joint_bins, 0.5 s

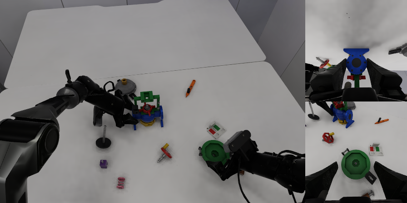R joints 8 90 -14 -38 -28 14, 266 -199 54, 57 40 -72, 57 -82 0, 98. L joints -15 133 -98 -48 57 -77, 444 68 44, 2 -64 -77, 100 3 0, 52. Camera 14 44 688, 60 -6 -80, -10 -99 0

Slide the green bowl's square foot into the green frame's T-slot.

132 153 126 154 110 103 254 128 128 128 128 128 128 28
